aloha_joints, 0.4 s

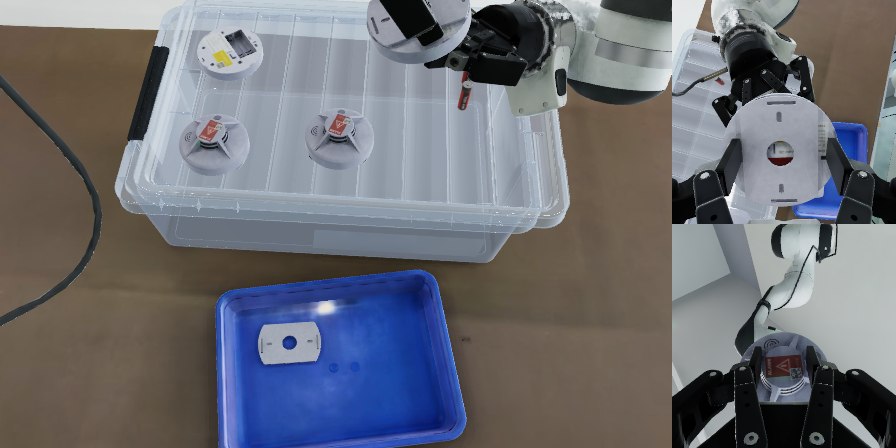R joints 16 24 -6 -98 104 55 75, 470 -33 455, -54 71 44, -75 -65 11, 45. L joints -20 -1 -19 -81 -19 104 39, 467 -28 502, 13 -47 -87, -97 -26 0, 72. Camera 1 13 910, 50 4 -87, 7 -100 -1
[-0.356, -0.016, -0.340, -1.411, -0.329, 1.815, 0.682, 0.83, 0.282, 0.412, -0.096, -1.707, 1.808, 0.954, 1.313, 0.51]

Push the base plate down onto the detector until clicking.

[-0.352, -0.018, -0.332, -1.357, -0.314, 1.763, 0.695, 0.82, 0.281, 0.414, -0.098, -1.707, 1.801, 0.957, 1.303, 0.06]
